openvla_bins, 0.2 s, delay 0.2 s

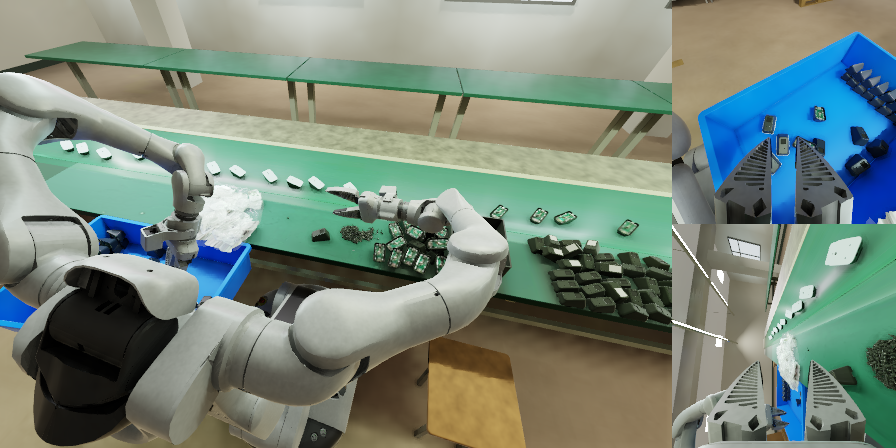R -9 -78 909, -86 -16 49, 24 73 64, 86. L -504 173 810, -40 82 41, -69 -56 45, 43. Camera 751, 1 -70 -71

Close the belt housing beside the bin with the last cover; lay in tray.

128 128 128 128 128 128 185 128 128 128 128 128 128 94
